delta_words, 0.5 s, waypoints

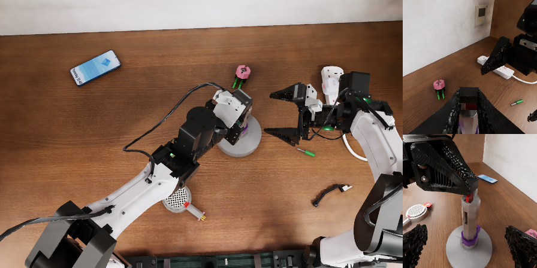R 162 702 319, -94 25 21, 22 0 98, 88. L 94 679 331, 68 26 69, 71 1 -70, 21. Camera 906, -1 94 35, 100 1 0

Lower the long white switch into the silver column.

R right 0 tipaway 0 close 1 L left 1 up 1 away 1 tipaway 0 close 11
